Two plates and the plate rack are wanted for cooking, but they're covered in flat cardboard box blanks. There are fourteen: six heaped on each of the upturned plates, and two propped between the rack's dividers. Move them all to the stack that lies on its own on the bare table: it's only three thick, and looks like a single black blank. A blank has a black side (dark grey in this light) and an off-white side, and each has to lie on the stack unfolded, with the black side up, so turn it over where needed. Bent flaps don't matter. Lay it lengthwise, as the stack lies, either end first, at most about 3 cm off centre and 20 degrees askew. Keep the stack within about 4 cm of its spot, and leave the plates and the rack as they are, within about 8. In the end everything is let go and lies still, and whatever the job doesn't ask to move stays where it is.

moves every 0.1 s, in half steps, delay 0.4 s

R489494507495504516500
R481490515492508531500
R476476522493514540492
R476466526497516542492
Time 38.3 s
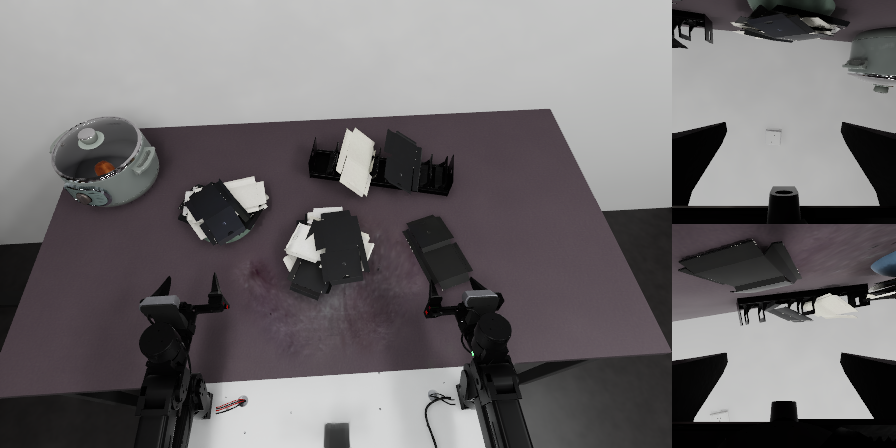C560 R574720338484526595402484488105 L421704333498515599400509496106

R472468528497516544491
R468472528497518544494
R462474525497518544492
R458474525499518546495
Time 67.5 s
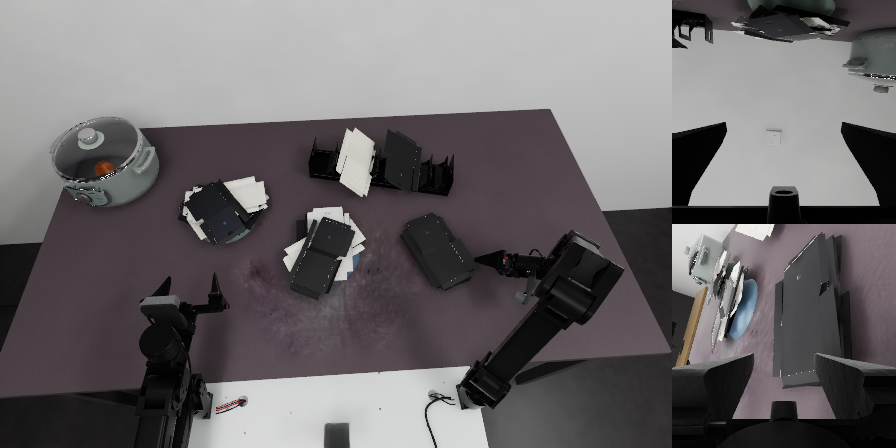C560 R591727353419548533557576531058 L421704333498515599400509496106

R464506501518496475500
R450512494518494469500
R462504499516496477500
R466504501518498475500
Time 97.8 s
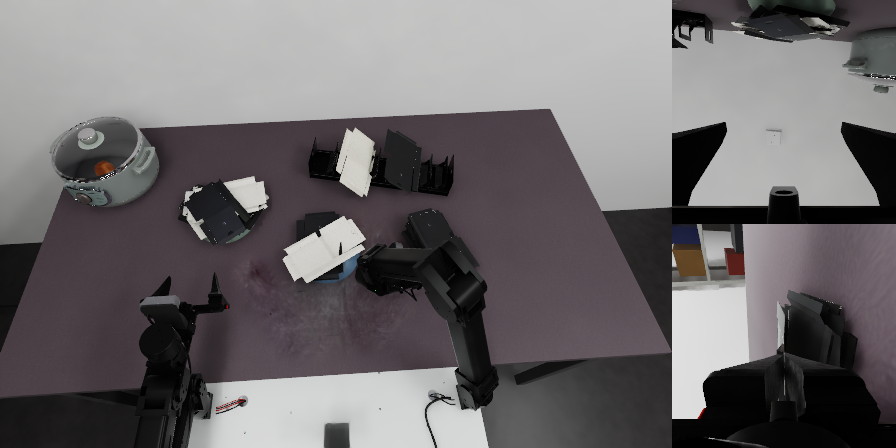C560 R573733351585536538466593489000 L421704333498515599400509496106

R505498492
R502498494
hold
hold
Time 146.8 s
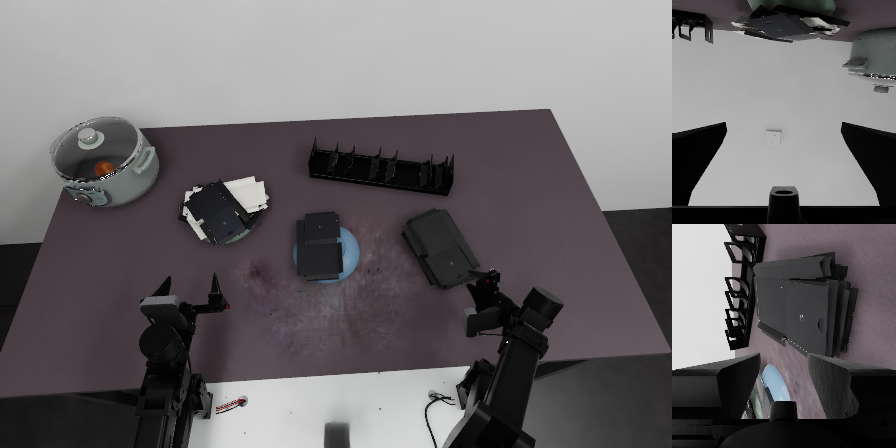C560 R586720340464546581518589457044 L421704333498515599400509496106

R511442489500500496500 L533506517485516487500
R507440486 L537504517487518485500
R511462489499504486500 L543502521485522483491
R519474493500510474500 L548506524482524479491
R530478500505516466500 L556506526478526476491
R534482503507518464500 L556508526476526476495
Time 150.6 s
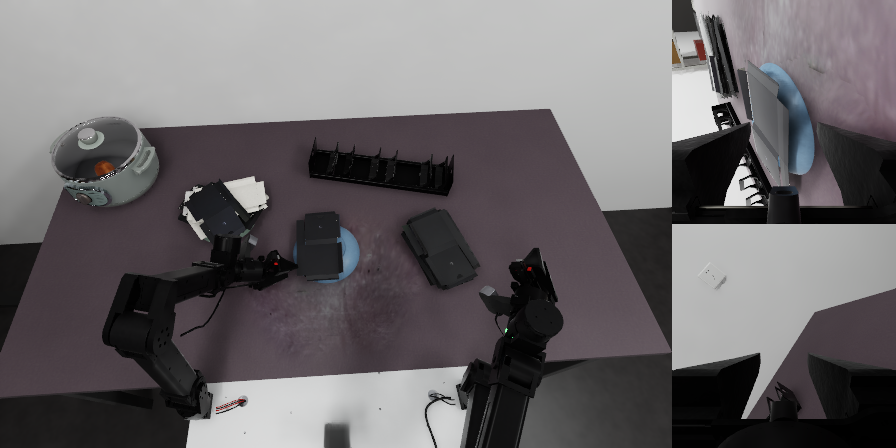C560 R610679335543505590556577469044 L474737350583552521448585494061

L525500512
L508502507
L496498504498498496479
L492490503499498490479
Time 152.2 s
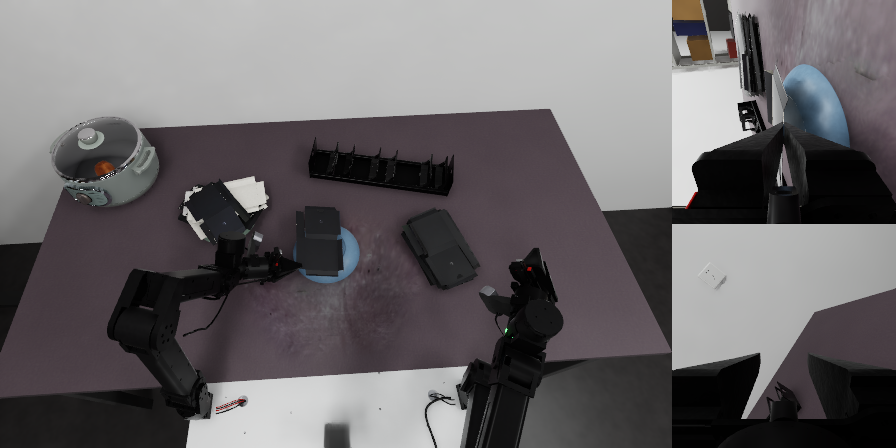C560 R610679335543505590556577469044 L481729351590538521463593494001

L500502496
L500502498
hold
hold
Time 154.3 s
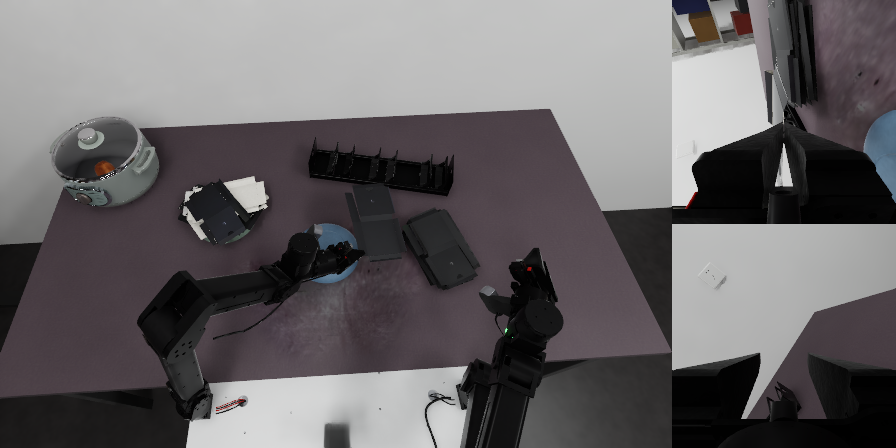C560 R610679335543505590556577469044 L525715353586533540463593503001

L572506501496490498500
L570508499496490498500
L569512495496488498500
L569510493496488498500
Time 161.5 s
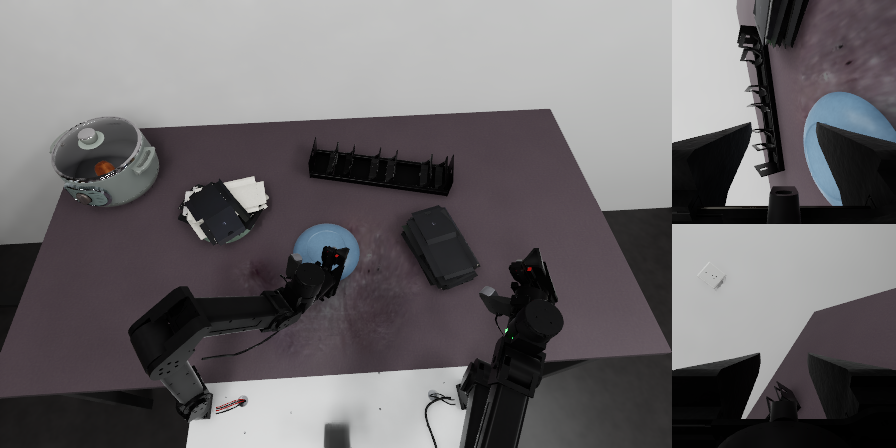C560 R610680335543505590556577469044 L506721353554539574482592465059

L427502509497486490500
L427504509499486490500
L427506509499486490500
L427504509499486490500
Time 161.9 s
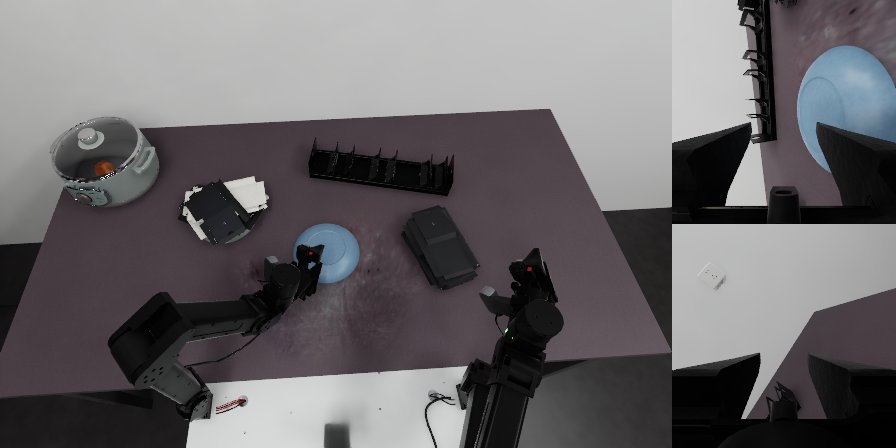C560 R610680335543505590556577469044 L492722356547538579490592462059

L427504509499488490500
L429506509499488490500
L429506509499488490500
L429506507499486490500
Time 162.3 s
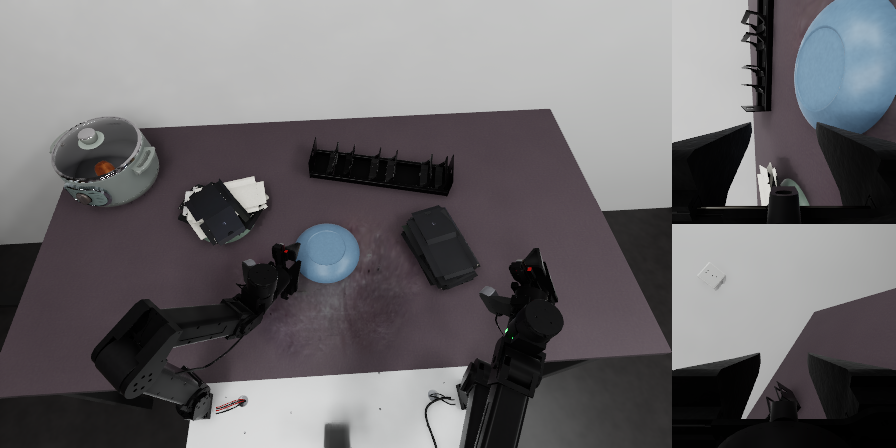C560 R610680335543505590556577469044 L477724358540538584499591459059

L429506507499486490500
L431508507499488490500
L429508509499488490500
L431508509499488490500
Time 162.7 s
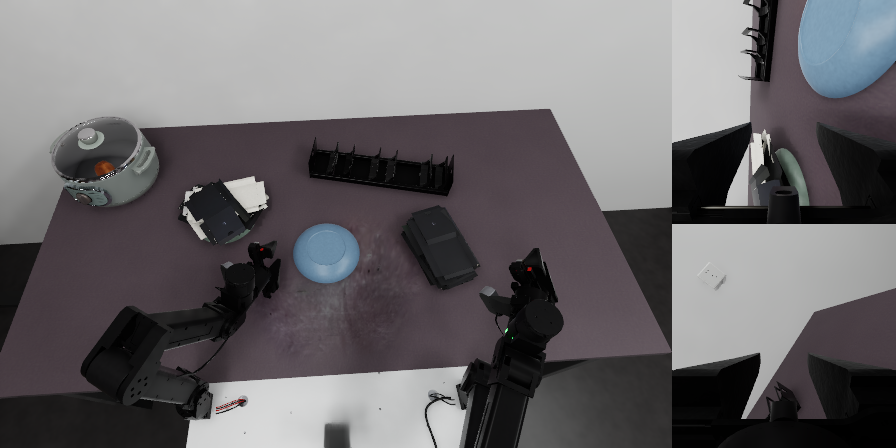C560 R610680335543505590556577469044 L462726361533537587508590458059

L431510507499488492500
L431512505499488492500
L436510503501488492500
L462504501502494494500
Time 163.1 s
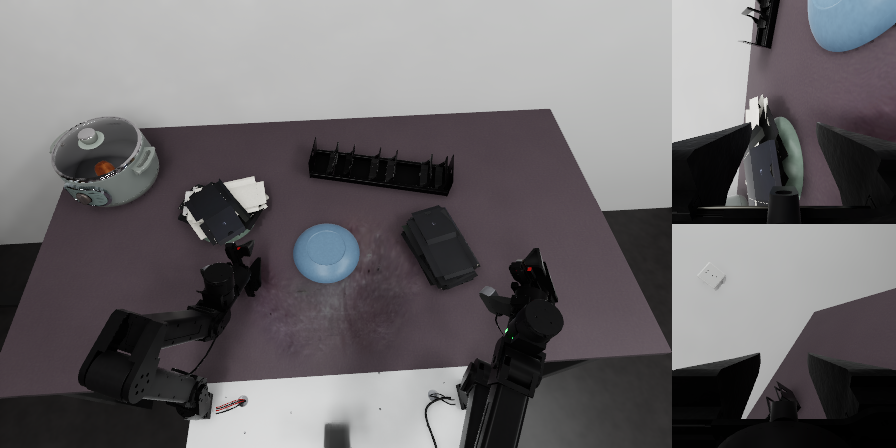C560 R610680335543505590556577469044 L447728363525538589517589458059

L470500502502496494500
L470500502500496494500
L470502502500494494500
L476502500502496496500
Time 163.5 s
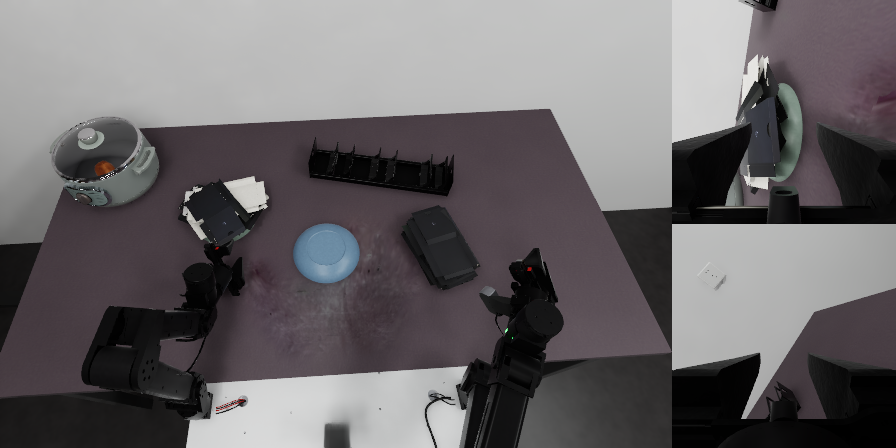C560 R610680335543505590556577469044 L435731365518538591524588458059

L482498501502498496500
L486496501
L488498501502498496500
L488498501
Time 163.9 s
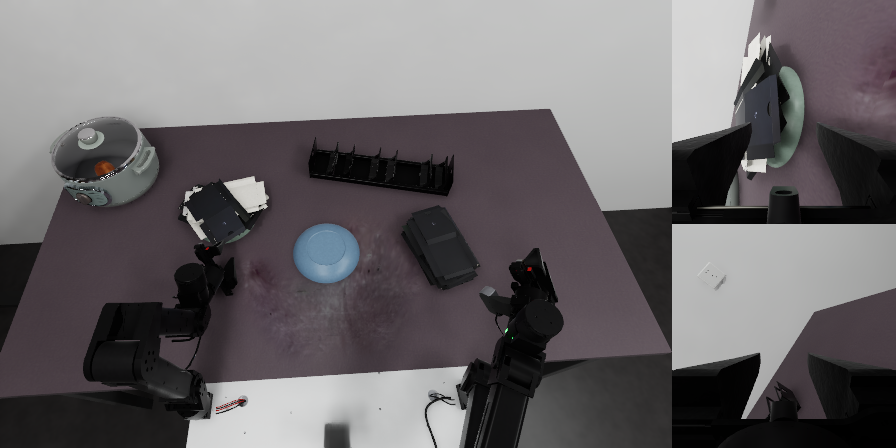C560 R610680335543505590556577469044 L429732365515539591528586458059

L488494501
L488494501502498498500
L494494500
L498494500
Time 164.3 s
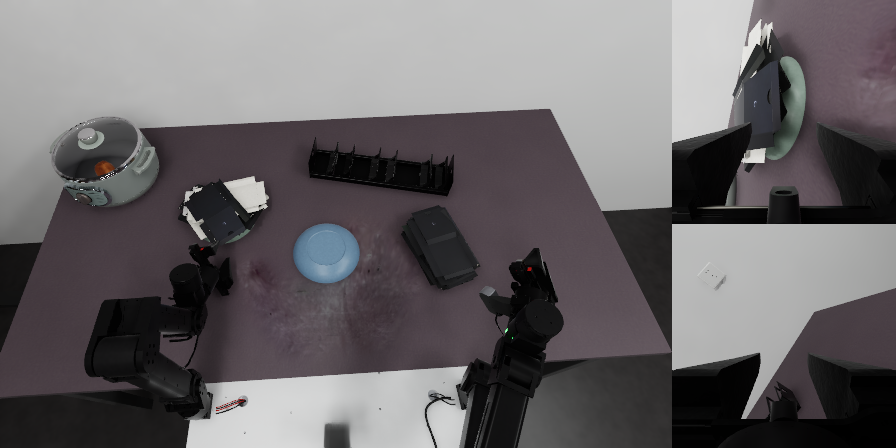C560 R610680335543505590556577469044 L426733365514539591530586458059

L500496498
L502496498
L502496498
L502496498
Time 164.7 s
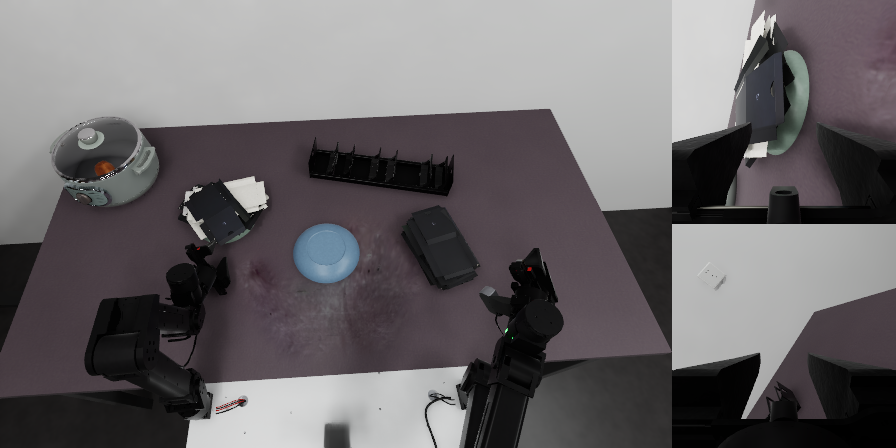C560 R610680335543505590556577469044 L424733366513539591531586459059

hold
hold
hold
hold
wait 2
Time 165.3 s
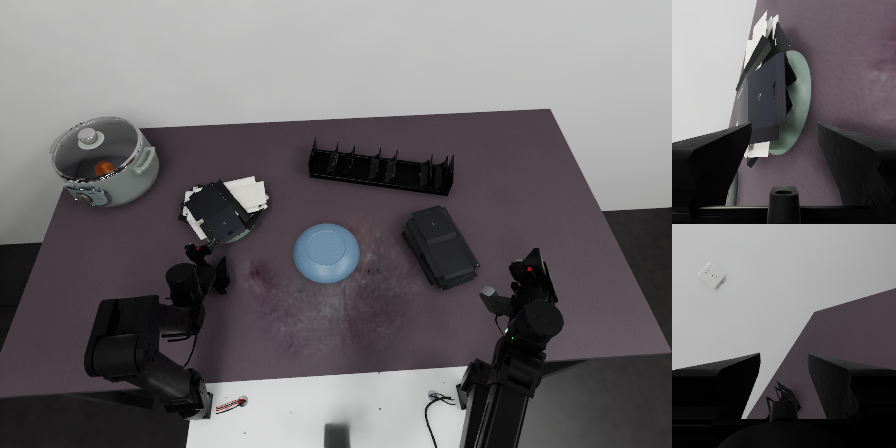C560 R610680335543505590556577469044 L425733366513538591531586460059

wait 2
L495500518
L491500535
L486498547
L486500547
L490504527
L495504508
L502496498508502507480
L504488496515502513480
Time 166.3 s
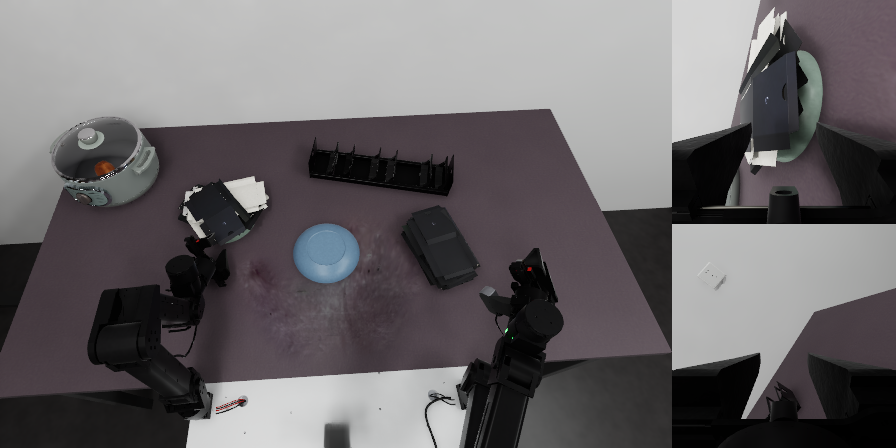C560 R610680335543505590556577469044 L423733374513538592532586460059

L506480496521500518469
L502474496523498520479
L503472492525498518468
L503470490525498518478
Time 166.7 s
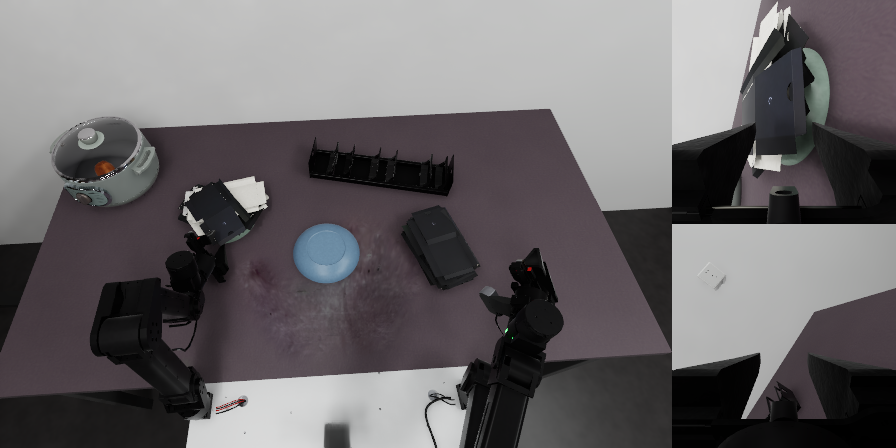C560 R610680335543505590556577469044 L423732374514535593529588462042

L500478494515498513491
L496488500508498507500
L496482502
L496468502
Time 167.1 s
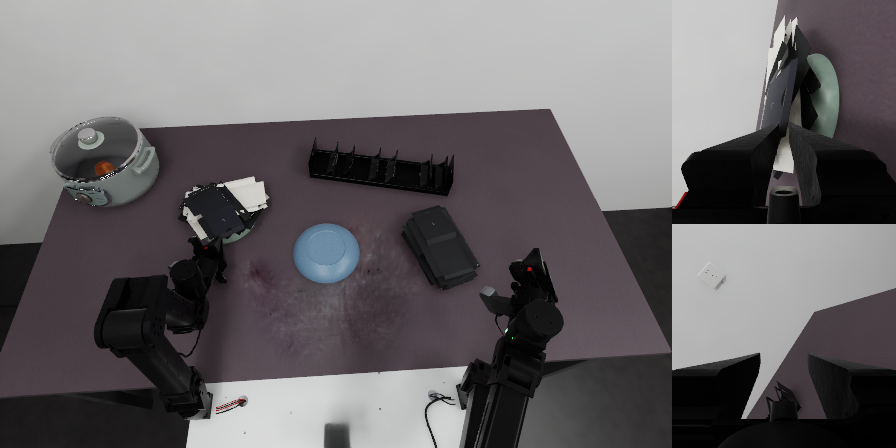C560 R610680335543505590556577469044 L425728372511523597520595475000

L496462502
L496466500
L496484500
hold
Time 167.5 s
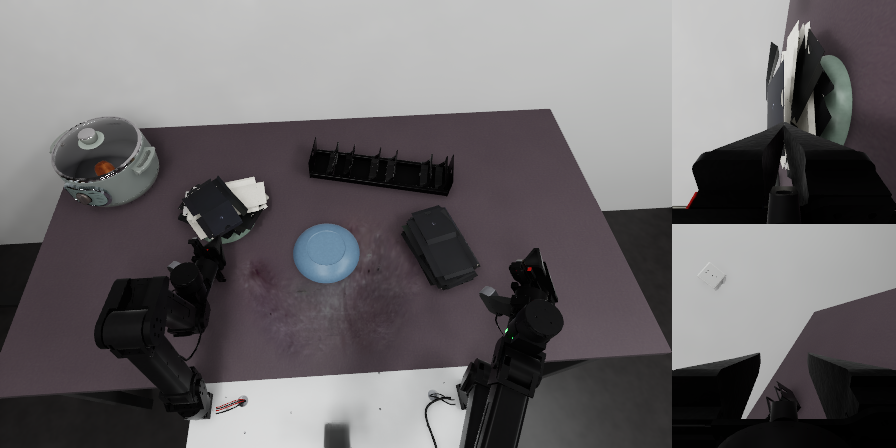C560 R610680335543505590556577469044 L425723372510519598518596480000

L496506502
L496502502
L496500502
L496498502
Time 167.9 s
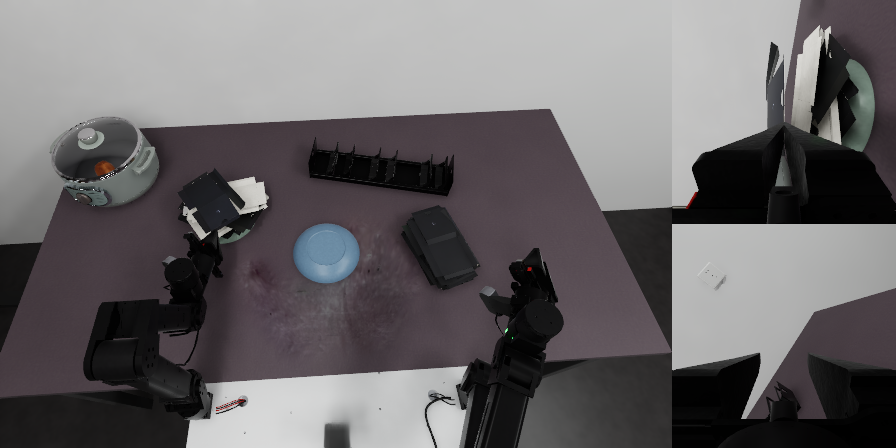C560 R610680335543505590556577469044 L425718372510519598518596479000

hold
hold
hold
hold
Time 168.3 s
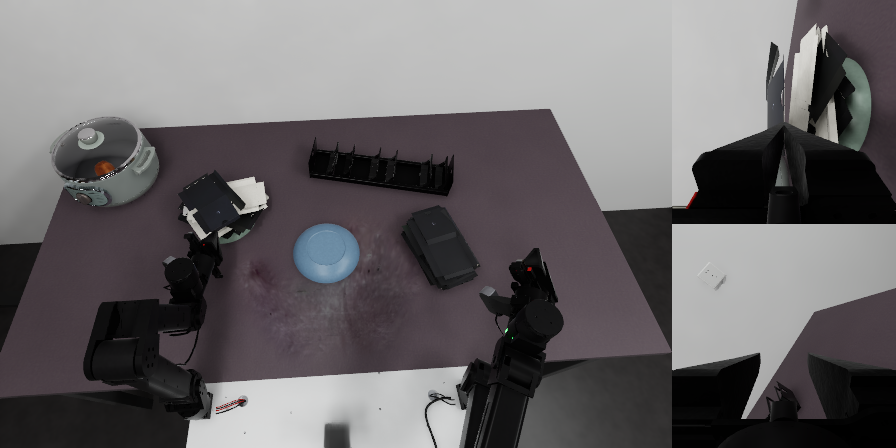C560 R610680335543505590556577469044 L425719372510520598518596479000

hold
L530492498
L559484494500502500500
L573480491500504500500
L542490495
L543494493498500498500
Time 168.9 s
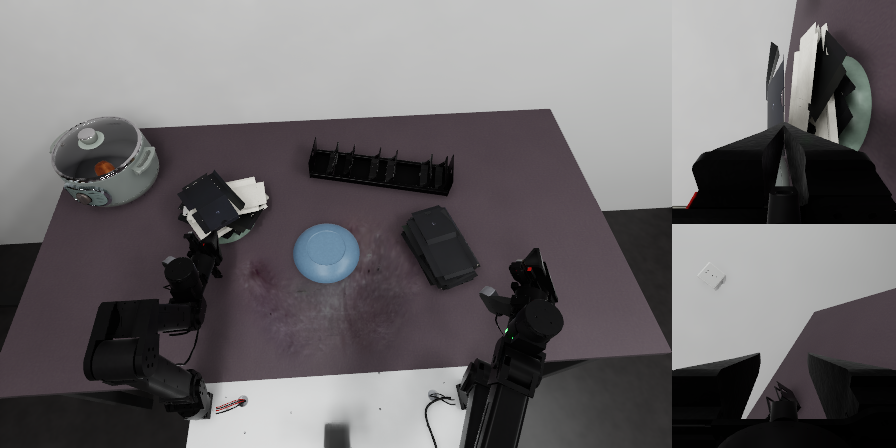C560 R610680335543505590556577469044 L426718372509520598517596479000

L559492490498502498500
L575486490
L545492493
L543498491498500500500
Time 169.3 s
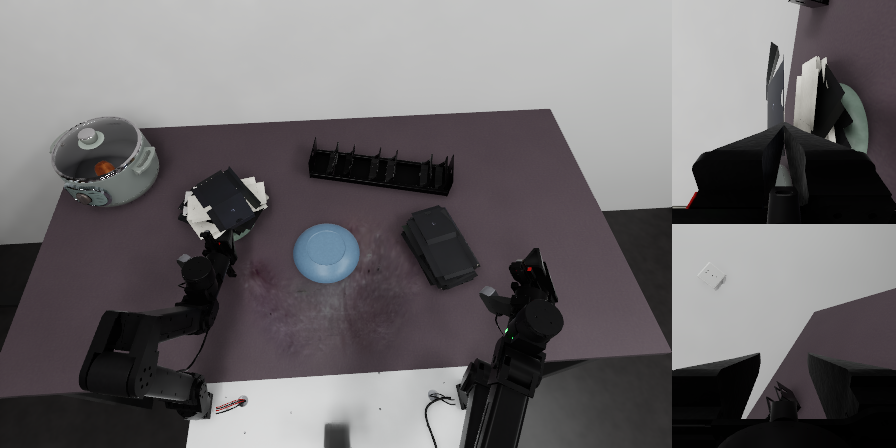C560 R610680335543505590556577469044 L437715371511519598516597479000

L557498488
L575494488498504498500
L545498493
L545500493498500500500
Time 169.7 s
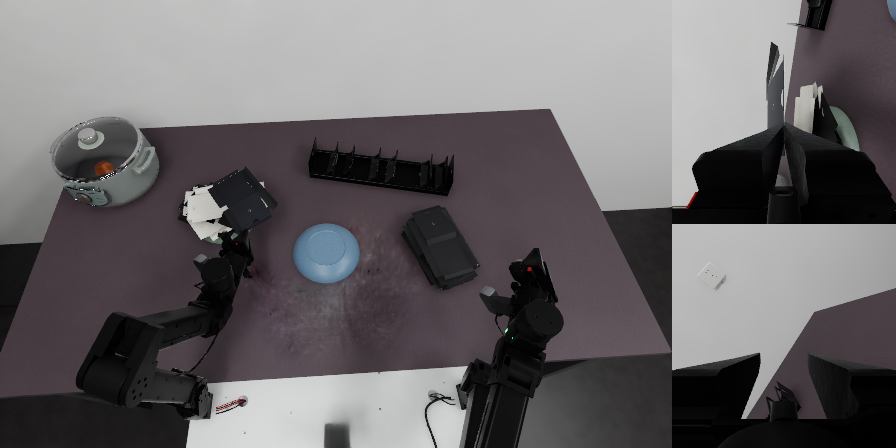C560 R610680335543505590556577469044 L448713369513519597515597479000

L559498488498502500500
L575496486
L545500491
L545502491498500500500
